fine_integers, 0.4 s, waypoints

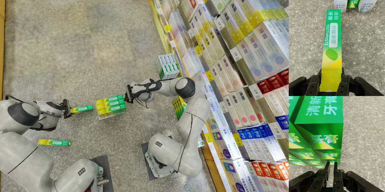R 482 -111 78, -2 63 -78, 100 2 0, 12. L 487 346 62, 3 -35 -94, -100 -3 -2, 38. Camera 101 -24 1317, 28 -21 -94, -26 -96 13
48159,-11103,7751,-18054,-18395,-6369,1231,48685,34591,6211,20631,-20137,3887,3782

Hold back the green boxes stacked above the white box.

48115,-11101,7733,-18057,-18394,-6382,1181,46983,34397,6946,20603,-20035,3618,0
